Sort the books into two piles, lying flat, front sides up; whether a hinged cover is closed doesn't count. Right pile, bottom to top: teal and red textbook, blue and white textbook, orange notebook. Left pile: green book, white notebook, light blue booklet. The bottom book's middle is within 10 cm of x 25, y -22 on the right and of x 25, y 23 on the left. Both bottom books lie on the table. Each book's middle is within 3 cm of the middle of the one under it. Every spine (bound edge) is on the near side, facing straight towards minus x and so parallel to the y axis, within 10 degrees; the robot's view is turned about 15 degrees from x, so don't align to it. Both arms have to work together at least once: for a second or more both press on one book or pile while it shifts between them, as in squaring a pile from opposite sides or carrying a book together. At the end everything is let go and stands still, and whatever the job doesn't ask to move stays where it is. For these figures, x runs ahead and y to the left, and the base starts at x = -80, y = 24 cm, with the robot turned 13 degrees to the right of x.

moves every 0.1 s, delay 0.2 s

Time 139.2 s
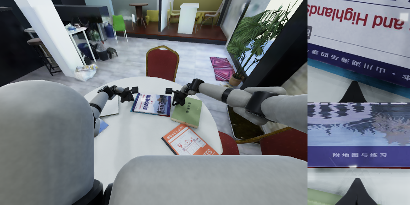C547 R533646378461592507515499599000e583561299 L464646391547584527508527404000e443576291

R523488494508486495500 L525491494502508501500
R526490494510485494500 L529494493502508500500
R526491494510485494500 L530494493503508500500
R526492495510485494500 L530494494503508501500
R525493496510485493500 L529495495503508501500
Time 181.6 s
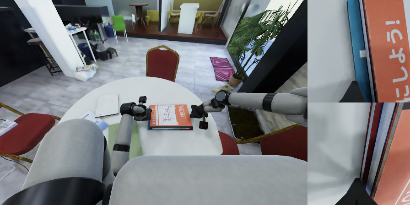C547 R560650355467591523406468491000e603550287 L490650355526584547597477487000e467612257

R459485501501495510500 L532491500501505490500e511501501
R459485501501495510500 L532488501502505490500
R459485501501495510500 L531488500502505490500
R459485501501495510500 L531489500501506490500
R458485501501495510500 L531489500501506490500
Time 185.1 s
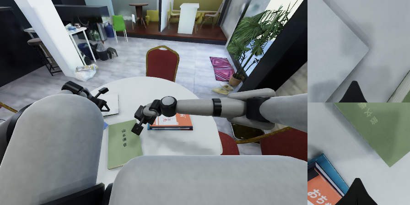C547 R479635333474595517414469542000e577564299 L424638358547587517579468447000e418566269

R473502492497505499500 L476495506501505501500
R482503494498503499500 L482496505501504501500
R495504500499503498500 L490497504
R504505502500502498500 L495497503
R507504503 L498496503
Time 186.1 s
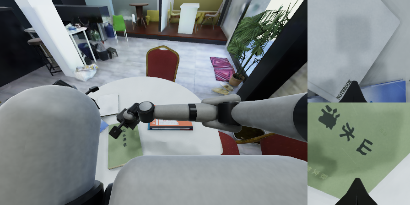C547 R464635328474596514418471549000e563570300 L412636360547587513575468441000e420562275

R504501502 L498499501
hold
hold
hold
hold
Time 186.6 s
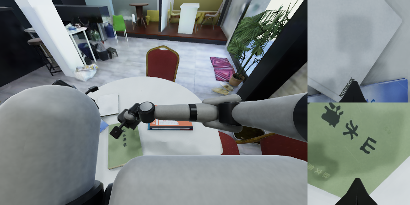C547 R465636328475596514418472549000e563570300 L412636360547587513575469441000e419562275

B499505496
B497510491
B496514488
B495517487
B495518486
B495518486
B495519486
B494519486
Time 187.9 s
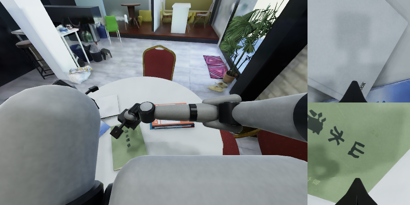C547 R465635330475596514419472551000e563569300 L412635363547587512574469440000e419561278

B495518486
B494519486
B494519486
B494519486
B494519486
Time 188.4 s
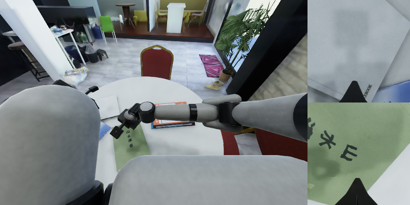C546 R462634331475596514419472551000e561569302 L410635364547587513574469440000e416561278

B494518486
B494518486
B495518486
B495518486
B495518486
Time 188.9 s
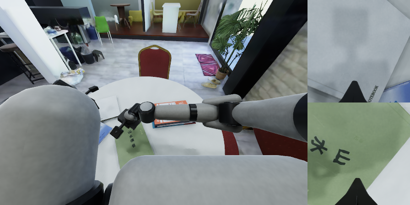C546 R465634329475596514418472550000e563568300 L412635361547587513574469441000e419561276

B494518486
B494519486
B494519486
B494519486
B494519486
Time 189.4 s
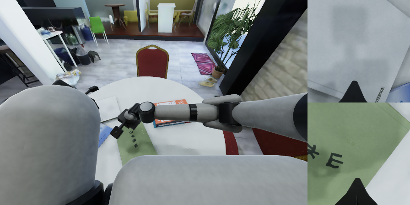C546 R464631332475596514418472550000e563566303 L411632364547587513574469441000e419558279

B494518486
B494518486
B495518486
B495518486
B495518486
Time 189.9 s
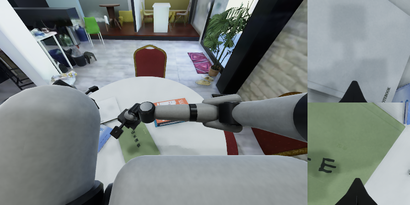C547 R462632328475596514418472550000e561566300 L410632361547587513574469441000e417558276

B494518486
B494518486
B494518486
B494519486
B494519486
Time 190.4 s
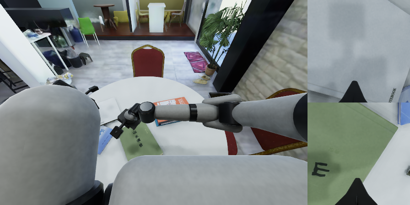C546 R464633330475596514418472550000e562568302 L411634363547587513574469440000e418560278

B494519486
B494518486
B494518486
B494518486
B494518486
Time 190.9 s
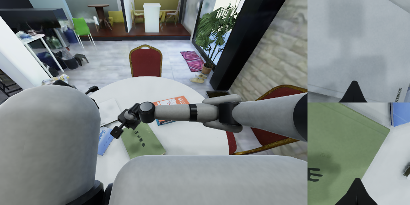C546 R462633333475596514419472551000e560567303 L409633366547587512573469440000e415559281

B494518486
B494518486
B495518486
B495518486
B495518486
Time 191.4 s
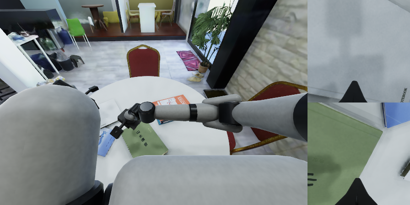C546 R463630328475596514419472551000e561565299 L410631361547587513574469440000e417557276

B494518486
B494518486
B494519486
B494519486
B494518486
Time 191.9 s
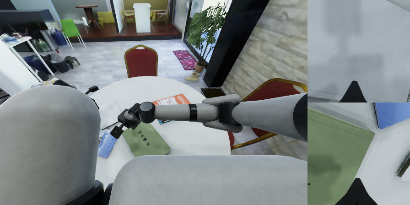C546 R464633331475596514419472551000e563567302 L412633364547587513574469440000e418559279

B494518486
B494518486
B494518486
B494518486
B494518486
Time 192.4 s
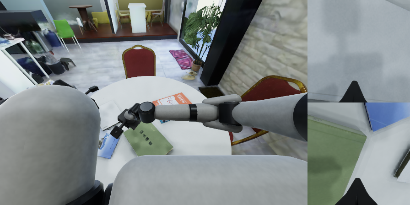C546 R464630336475596514419472551000e562565306 L412631368547587512574469440000e418557283

B494518486
B494518486
B494518486
B494518486
B494518486
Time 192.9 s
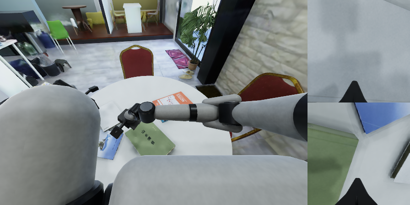C546 R464632331475596514418472550000e562567303 L411633364547587513574469440000e418559279

B494518486
B494518486
B494518486
B494518486
B494518486
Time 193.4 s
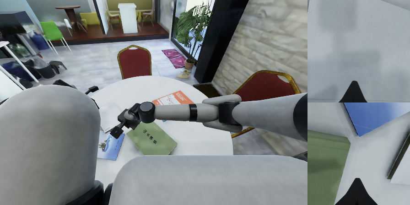C547 R465632331475596514419472551000e564566301 L413632364547587513574469440000e419558278

B494518486
B495518486
B495518486
B495518486
B495518486
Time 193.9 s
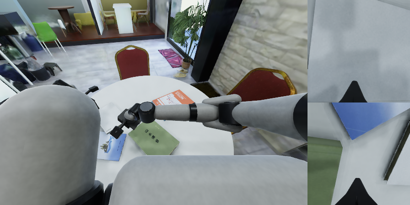C546 R468631334475596514418472550000e567565305 L416631367547587513574469440000e422557282

B495518486
B495518486
B495518486
B495518486
B496519486
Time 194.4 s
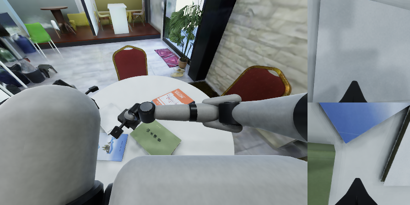C547 R459635325476596514419472551000e557569295 L407635358547587512573469440000e413561273

B496519486
B496519486
B496519486
B496519486
B496519486
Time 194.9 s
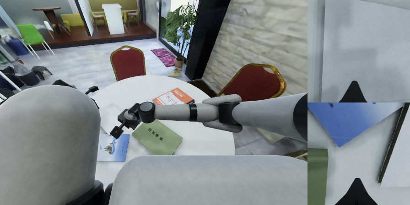C547 R463636329476596514419472551000e561570299 L411636362547587512573469440000e417562277

B497518486
B497518486
B497518486
B496519486
B496519486
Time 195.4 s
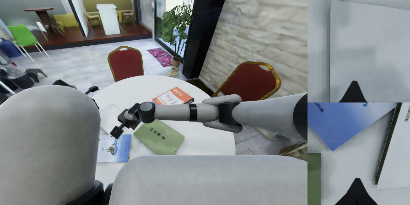C546 R459629331475596514418472550000e558564303 L407630363547587513574469441000e414556278

B496519486
B496519486
B496519486
B496519486
B496519486
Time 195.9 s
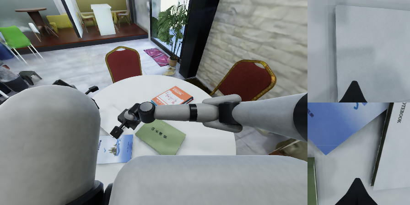C546 R464634330475596514418472550000e562568301 L411634362547587513574469441000e418560277

B496519486
B496519486
B496519486
B496518486
B497518486
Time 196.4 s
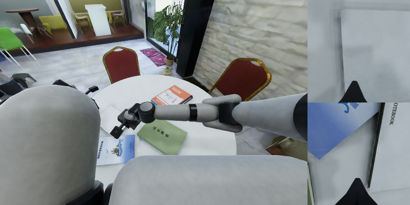C547 R468636331475596514418472550000e567570303 L415636363547587513575469441000e423562278

B497518486
B497519486
B496519486
B496519486
B496519486
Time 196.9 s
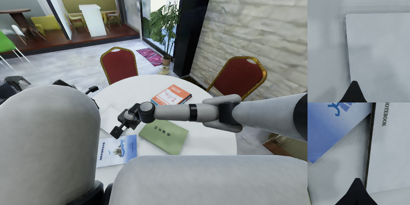C546 R464628328475596514418472549000e563563301 L411629360547587513575469441000e419555275

B496519486
B496519486
B496519486
B497514490
B498509495
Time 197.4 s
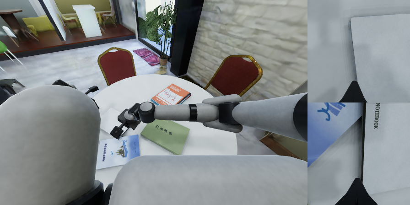C547 R466634332475596514418472551000e565568303 L414634364547587513574469440000e421560279

hold
hold
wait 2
R499512500 L502511498
R498522500 L504521497499499499500
R498525498500499499500 L505524497
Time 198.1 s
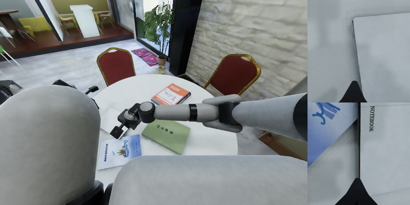C546 R464636329476596514418472550000e562570301 L410636360547587513575469441000e419562275

R493517495 L504523497
R492510498 L503517499
R495506499 L501509500
R496506498 L501507500
R495506499 L500508500
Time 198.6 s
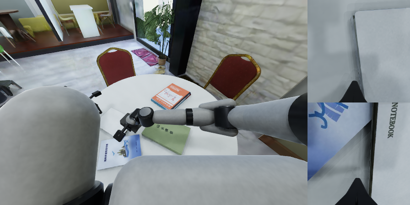C546 R465646329478597514417474550000e559573299 L413645359548587512574467442000e421566277

R495507499 L500509499
R495506498 L501508499
R495504498 L501506500
R495503498 L500505501
R496502499 L499505501
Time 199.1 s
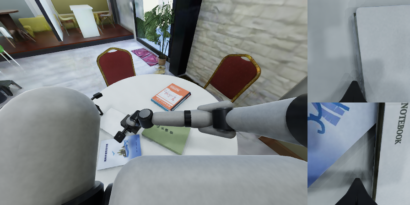C546 R464649330478597514417474550000e558574299 L413648358548587513575467442000e422567277

R497502498 L499504501
R497502498 L500503501
R497503498 L500502501
R497503498 L500502501
R497502498
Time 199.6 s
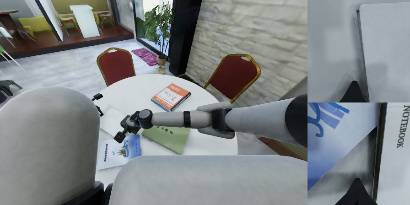C546 R464650330478597514417474550000e558575299 L413649358548587513575467442000e423568277

R497502498
R498503498
R498503498
R498502498
R498502498
R498502498
R498502498
R498498498 L501498500
R498494498 L501495500
R496495499 L501497497
R494497501 L503498497
R494499502 L503502494
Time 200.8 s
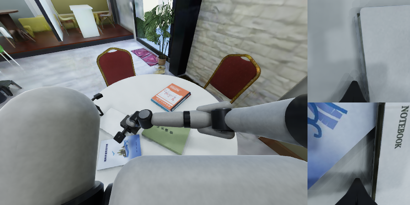C546 R463650330478596514417474549000e557575299 L413649359548587514575468441000e423568277

R492499501 L504503493
R492498502 L505502494
R492497501 L505500495499499499500
R492496501500499502500 L507500495499500498500
R491494501 L509501494498500497500
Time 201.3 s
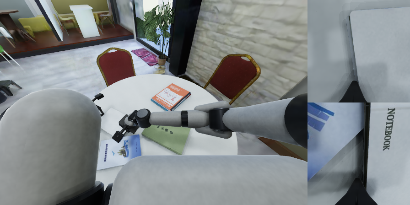C546 R461649331478596514417474549000e556575299 L415649358548587514575469441000e421568275

R488491502501499503500 L511503494497501497500
R486489503502499504500 L514504494497501496500
R484483503502499505500 L517504493497502496500
R483479505503499505500 L520503493497502495500
R486474505503499505500 L519495493497502495500
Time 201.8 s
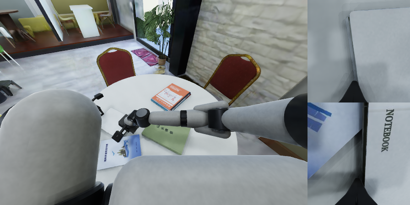C546 R461650331478597514417474549000e555574299 L415648358547587515575469442000e420567274

R486467505503499505500 L519489492497502495500
R486459506503500505500 L518481493497502495500
R487456506503500504500 L518478493497503494500
R487466507503500505500 L518488492497503494500
R488478507503500505500 L518498493497502494500
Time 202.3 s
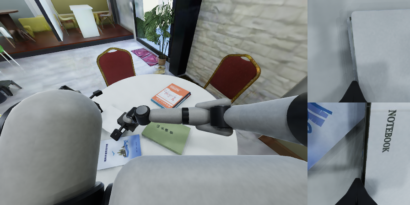C546 R461643330478597513416475548000e556572300 L415641358547587515575470442000e418565272

R489486506502500504500 L520505492496502494500
R489486506502500504500 L520505492496502494500
R489486506503500504500 L520505493496502494500
R488485506503500504500 L520505493497502494500
R488485506503500504500 L520505493497503494500
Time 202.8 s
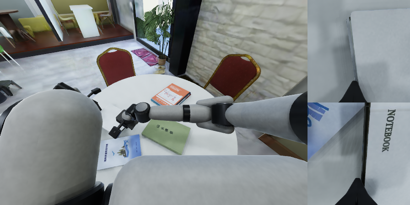C546 R460639330478597513416474548000e558571301 L414638358547587516575470442000e416563271

R488486506503500504500 L520505492497503494500
R496485504503500504500 L528504490497503494500
R504485503503499504500 L536503488496502494500
R515485502503499504500 L547503485496502494500
R521485500503499504500 L553503483496503494500
R512485502503500505500 L544505484496503493500
R511485503504500505500 L543504483496502493500
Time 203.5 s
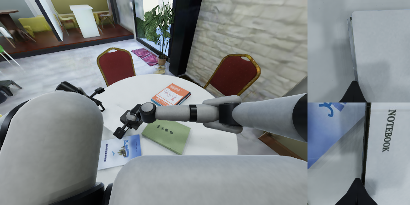C546 R470639328479597513416475548000e565569300 L424636357547587516575470441000e415563269

R515484501504499505500 L548503481495502494500
R522485500504499505500 L555502480496503494500
R511486504504500505500 L543503483496503493500
R511486504504500505500 L543503482495503493500
R514483501504499506500 L548502481495502494500
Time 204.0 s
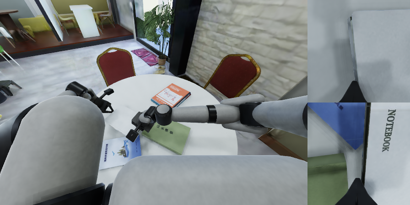C546 R484639326479597513416476549000e579566297 L438636354548587516575470441000e414565266

R524485501504499505500 L558501480496503493500
R511487505503499504500 L545503483496503493500
R510487504503499504500 L544502482496503493500
R514485502504498505500 L549501480496502494500
R524486501504499505500 L558500478496503493500
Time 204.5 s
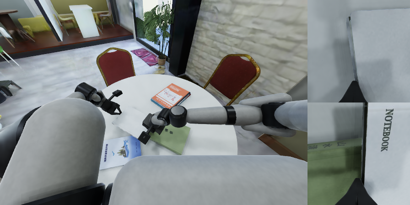C546 R495638324479597513417475549000e589561293 L449636351547587515575470442000e416568265

R525488500504499504500 L559502477495503493500
R524487501504499504500 L558501478495503493500
R523487501504498505500 L557500478496504493500
R523489501504498505500 L558501477496504493500
R524490499503499504500 L558502476495504493500
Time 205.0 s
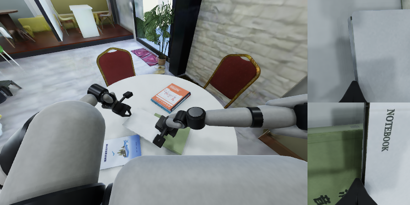C546 R513638320478597513416474548000e602553285 L467636348546587516576470443000e421577265

R522490499503499504500 L557502476495504493500
R519490501504498505500 L554501477495504493500
R515491502504498505500 L550502478496504493500e514512503
R510491502504498504500 L545502479496504493500e510507503
R501489505504498505500 L536500481496504494500
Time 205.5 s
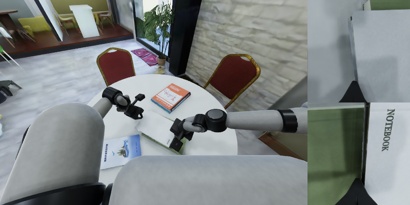C546 R529640316478597512416475549000e609545277 L483638344546587516576470443000e428587266

R496489507505498505500 L532500484496503494500
R495490506504498505500 L531501483496504494500
R495492505504498505500 L530503481495504494500e502498503
R493491506504498505500 L528503481495504494500e499495504
R489490508504498505500 L525500483495504493500
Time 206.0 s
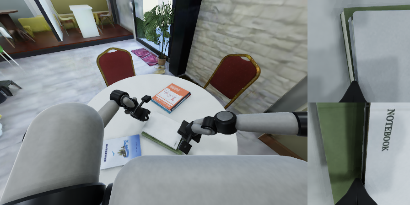C546 R537641315478597512416475549000e612541272 L491639342546587516577470443000e431589267

R487491508504498505500 L523500484496504494500
R488493508504498505500 L524502484496504494500
R487492508504498505500 L524502484496504494500e499496503
R486492507504498505500 L523502484496504493500e497493503
R483491507504497506500 L520500484495504494500
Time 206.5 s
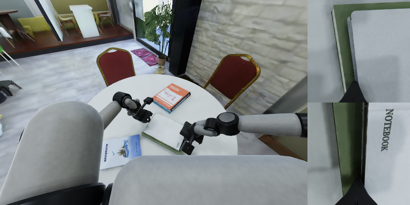C546 R540643314479597512416476549000e613541271 L494642341546587516577470443000e431588269

R483491508504498506500 L520499483495504494500
R483490507504498505500 L520499483495504494500
R483489507504498505500 L520498484496504494500
R483489506503498505500 L520498484496504494500
R483489507503498505500 L520498484496504494500
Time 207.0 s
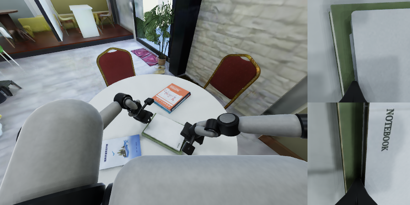C546 R540643314478597513416475548000e613541271 L494642341546587515576469443000e430586269

R483489507503498505500 L519498484496504494500
R483489507503498505500 L520498484496504494500
R483489507503498505500 L520498484496504494500
R491493505502499504500 L511499489497503496500
R499497502501500502500 L503499494498501498500
R503498500501500501500 L497499497498501499500
R508499497500501500500 L492499501499500500500
R507497496 L491497503
R507495497 L492496503e492486505
